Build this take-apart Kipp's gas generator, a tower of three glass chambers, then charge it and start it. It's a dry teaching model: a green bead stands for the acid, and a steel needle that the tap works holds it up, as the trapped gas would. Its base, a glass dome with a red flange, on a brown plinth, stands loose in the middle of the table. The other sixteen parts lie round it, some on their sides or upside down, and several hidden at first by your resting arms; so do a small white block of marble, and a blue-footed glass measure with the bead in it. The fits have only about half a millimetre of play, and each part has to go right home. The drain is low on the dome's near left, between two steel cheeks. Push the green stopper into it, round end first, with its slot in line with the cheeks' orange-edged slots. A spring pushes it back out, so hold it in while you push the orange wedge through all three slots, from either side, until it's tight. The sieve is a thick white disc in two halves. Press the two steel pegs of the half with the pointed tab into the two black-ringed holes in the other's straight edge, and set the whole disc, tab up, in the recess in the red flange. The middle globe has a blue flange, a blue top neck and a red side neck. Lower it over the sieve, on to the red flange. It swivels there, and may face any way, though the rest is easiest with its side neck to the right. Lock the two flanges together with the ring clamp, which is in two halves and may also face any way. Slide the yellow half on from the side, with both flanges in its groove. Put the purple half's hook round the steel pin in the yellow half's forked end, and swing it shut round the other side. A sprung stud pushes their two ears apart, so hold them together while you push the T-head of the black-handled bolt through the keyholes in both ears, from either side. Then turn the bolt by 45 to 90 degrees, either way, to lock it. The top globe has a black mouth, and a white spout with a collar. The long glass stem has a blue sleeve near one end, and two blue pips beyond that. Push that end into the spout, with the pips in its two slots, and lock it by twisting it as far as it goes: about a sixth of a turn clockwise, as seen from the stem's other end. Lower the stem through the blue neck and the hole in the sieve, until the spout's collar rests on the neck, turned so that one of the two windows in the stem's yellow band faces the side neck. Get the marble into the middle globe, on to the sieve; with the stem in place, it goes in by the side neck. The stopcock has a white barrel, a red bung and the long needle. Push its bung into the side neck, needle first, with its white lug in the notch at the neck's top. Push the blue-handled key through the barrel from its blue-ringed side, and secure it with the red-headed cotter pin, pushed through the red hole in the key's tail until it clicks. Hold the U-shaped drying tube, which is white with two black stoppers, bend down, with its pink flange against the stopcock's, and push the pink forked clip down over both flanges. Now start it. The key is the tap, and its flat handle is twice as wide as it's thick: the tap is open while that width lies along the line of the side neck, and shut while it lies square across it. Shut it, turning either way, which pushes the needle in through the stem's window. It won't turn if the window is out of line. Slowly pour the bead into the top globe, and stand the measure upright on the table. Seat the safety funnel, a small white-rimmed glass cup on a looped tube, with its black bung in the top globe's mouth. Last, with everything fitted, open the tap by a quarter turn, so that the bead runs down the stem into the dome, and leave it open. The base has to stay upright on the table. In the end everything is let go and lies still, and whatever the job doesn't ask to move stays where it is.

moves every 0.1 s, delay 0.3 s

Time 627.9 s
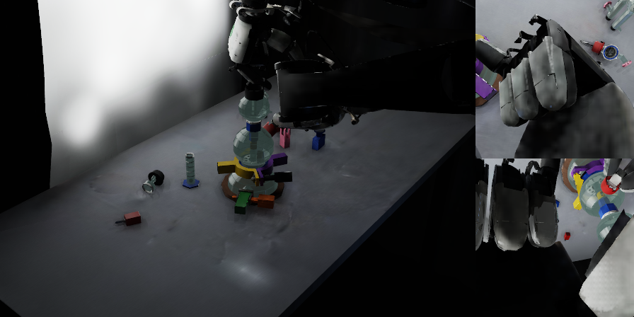C530 R523629567554570454568431475077 L519646541428554456489553584013

hold
hold
hold
R496503500501496499500
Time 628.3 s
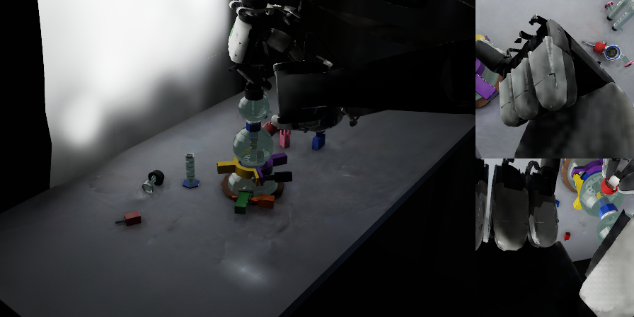C530 R523629567554570454568431475077 L518647541428554457489553584013

R493506500501493499500
R493505497500495499500
R494506496500496499500
R494505498501494499500
R493506499502493499500
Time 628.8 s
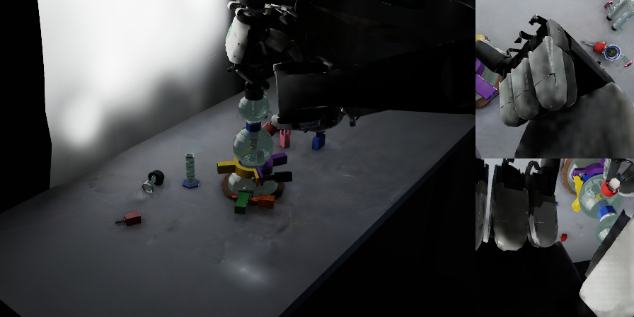C530 R521630568558570458569431479077 L518647541428554457489553584013

R492506498502494500500
R492506497501494500500
R495504498500495499500
R498503498
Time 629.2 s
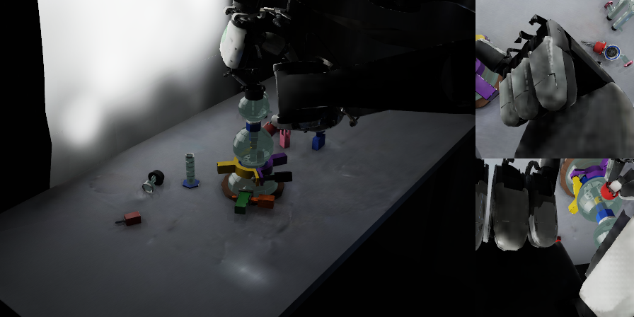C530 R519631568562571465570431484077 L518647541428554457489553584013

R499502498
R500502499
hold
hold
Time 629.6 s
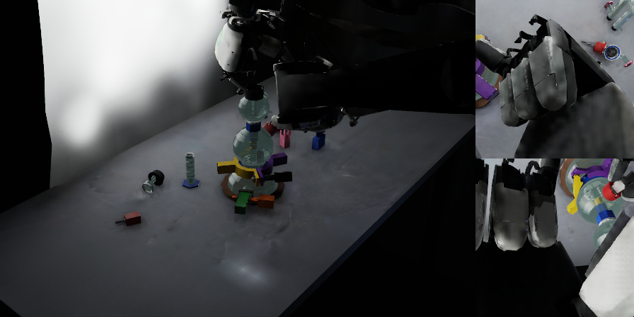C530 R517632567563571468571431487077 L518647541428554457489553584013

hold
hold
hold
hold
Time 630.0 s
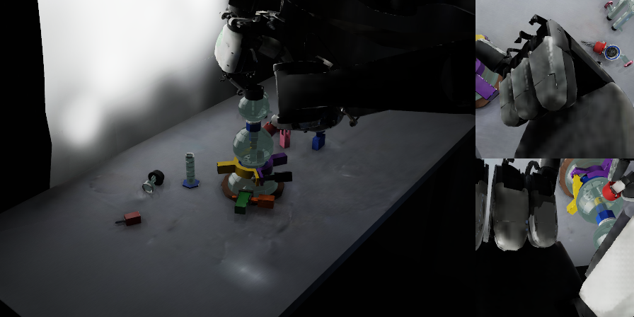C530 R517632567563570468570430487077 L518647541428554457489553584013

L500500500500500500517
L500500500500500500517
L500500500500500500514
L499500499500500500508
L499499499500500500506
L499499499500500500506
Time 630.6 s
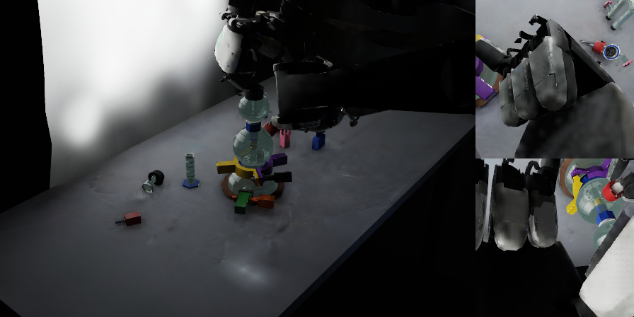C530 R517632567563570468570430487077 L518647541428554457490553584018

L499499499500500500505
L499499499500499500505
L499500499500499500505
L499499500500500501505
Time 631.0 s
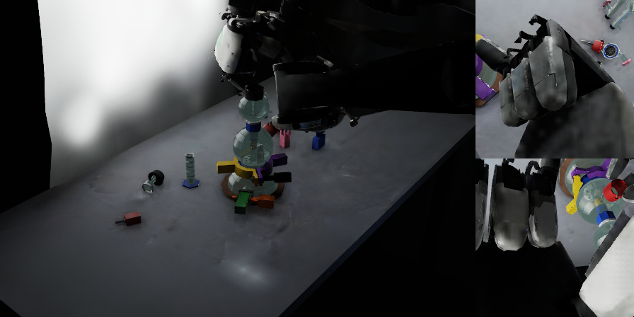C530 R517632567563570468570430487077 L519647541428555458490553585020

L506491501500500501505
L512482503500500500505
L518474505501500500505
L523468511503503501505
L519479511502504500500
L512491509502504499500
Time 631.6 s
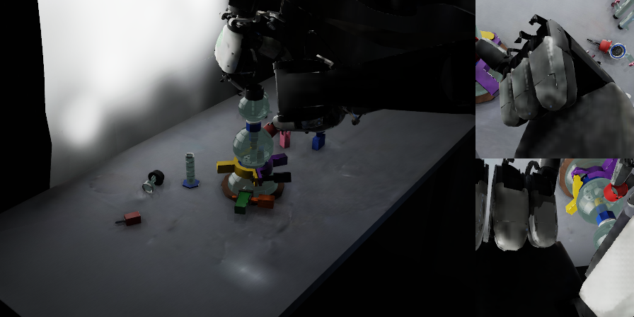C530 R517632567563570468570430487077 L520643539430553453486555582020

L506497506
L504499505
L504498505
L504498505
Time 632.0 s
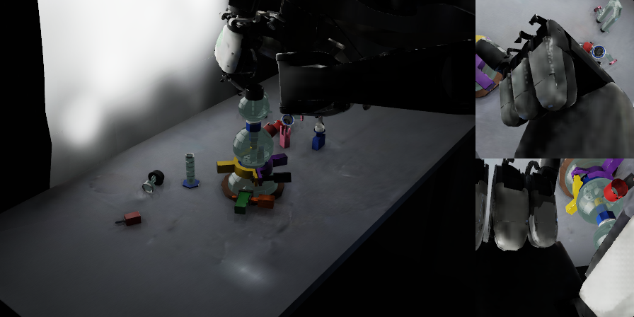C530 R517632567563570468570430487077 L524638541428554456488553584021

L503499504
L502499503
L502499502
hold
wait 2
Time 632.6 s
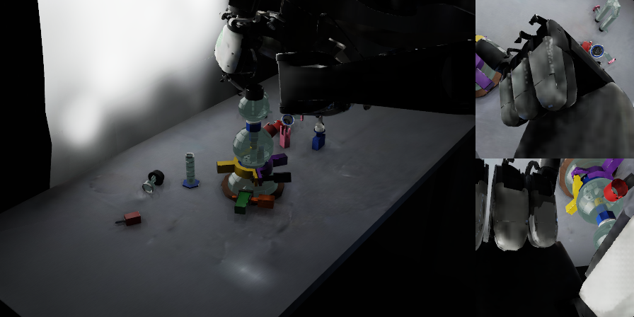C530 R517632567563570468570430487077 L524638541428554456489553584021

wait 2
R504504510502502501495
R508508519503504502495
R515514528501509503488
R521517534499514503490
R518513528499511502494
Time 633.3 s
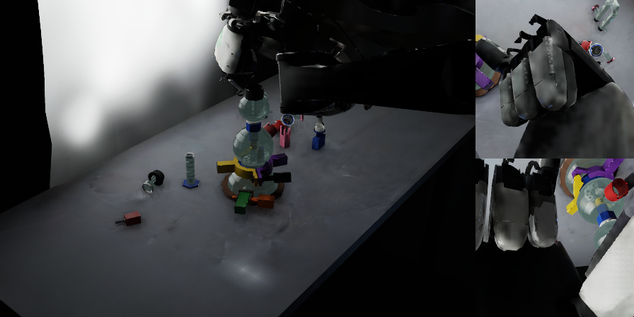C530 R517633568562571468571431485077 L525638541428554457489553584021

R519513526498512503493
R520515524496516505494
R522517522494517506491
R526516523494517506493
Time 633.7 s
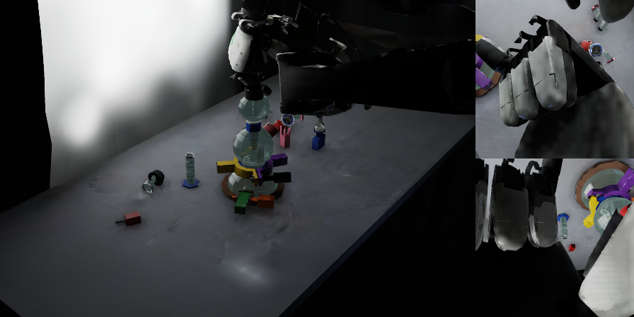C530 R524639579553573456570434473067 L525638541428554457489553584021

R528515522494518505492
R527513520494518505494
R526512516493517505493
R526511513493516506495
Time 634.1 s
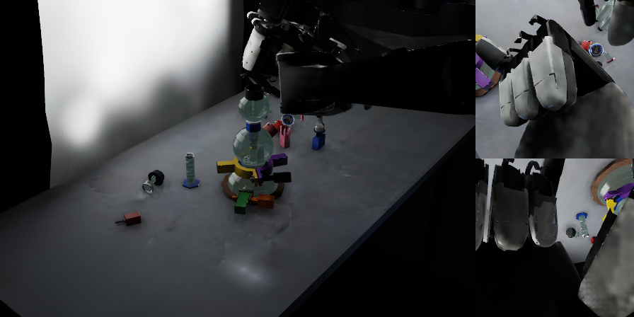C530 R531645584534572439568437463057 L525638541428554457489553584021

R526510511493516505493
R527509511493516505494
R525507509492517505492
R525506508492517505495
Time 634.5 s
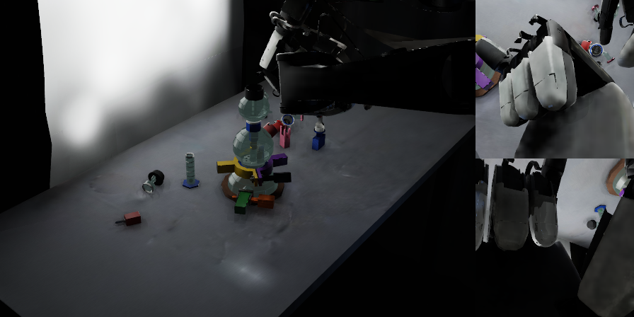C530 R539649587513566426563437455050 L525638541428554457489553584021

R524504507492516505493
R524503505492516505495
R523502503491517505493
R523501503491516505494
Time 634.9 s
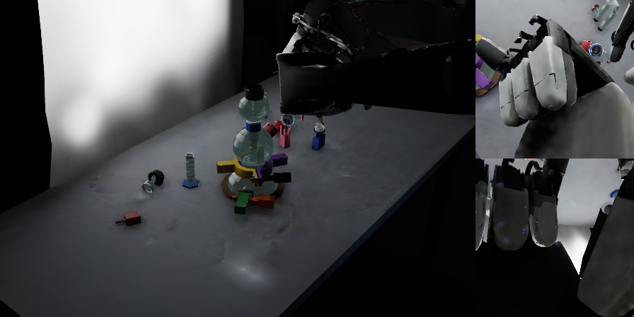C530 R546651588491557418557436449042 L525638541428554457489553584021

R523501503492516504492
R522500502492516504494
R521500502491516504500
R520501502491517504500
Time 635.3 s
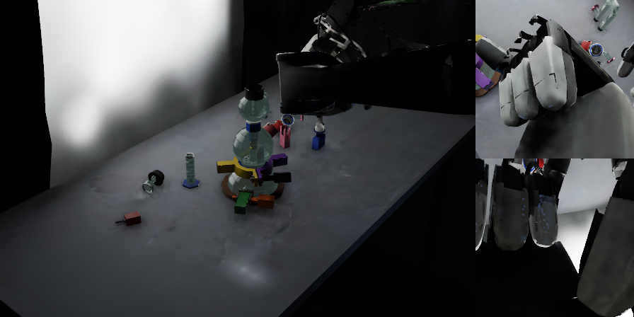C530 R553652588468544416550432446034 L525638541428554457489553584021

R519505503492517502500
R520508502492517501500
R521518503494516499500
R522525504495515498500
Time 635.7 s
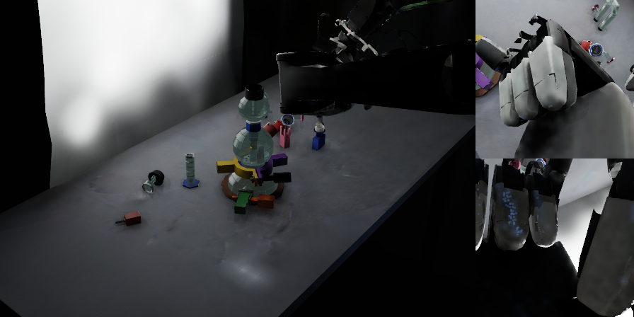C530 R559652587447530421542428445031 L525638541428554457489553584021

R517521503498509497500
R513518502499506497500
R509516502499505498500
R508516501499505497500
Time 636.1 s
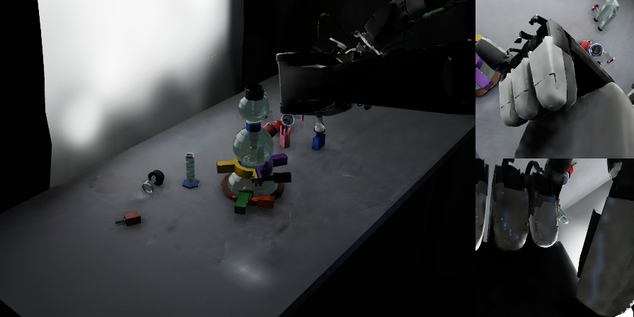C530 R565659588434525429530423444031 L525638541428554457489553584021

R508515501500503497500
R505512499
R504510500499502499500
R503509500
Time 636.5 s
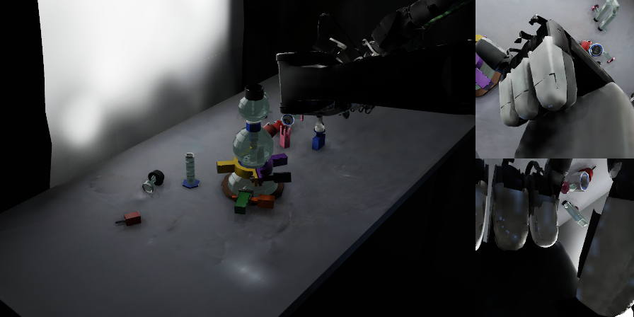C530 R568664589430526434525422442031 L525638541428554457489553584021

R504508501500502498500
R503508501
R503507500500501499500
R501505499
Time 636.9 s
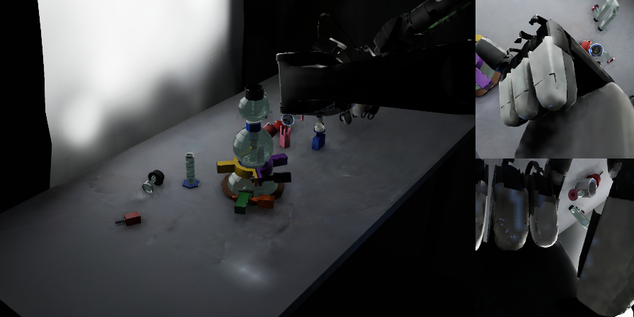C530 R569667589429526435523421443031 L525638541428554457489553584021

R501502500
hold
hold
hold
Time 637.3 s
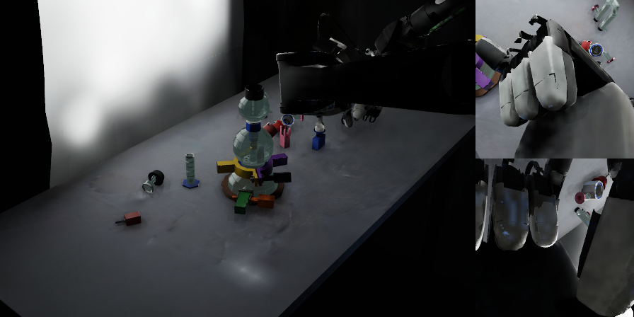C530 R570669589428527436522421443031 L525638541428554457489553584021

R494502507502502500500
R488505514503503501500
R481506521506504502500
R475506525506506503500
R476506523506505503500
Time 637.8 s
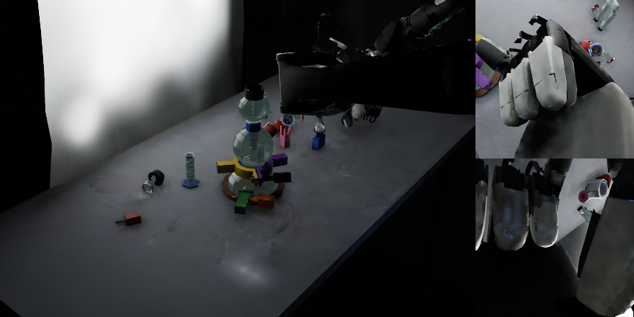C530 R569670592427529438520422441031 L525638541428554457489553584021

R473505521505504503500
R469505520505503503500
R472504516504502503500
R470504508502500503500
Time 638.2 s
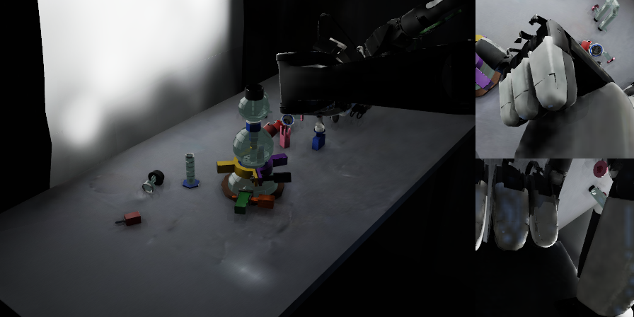C530 R561672602421531447516427433031 L525638541428554457489553584021

R469505503501500503500
R470504499500500503500
R475505495
R479505494499499502500
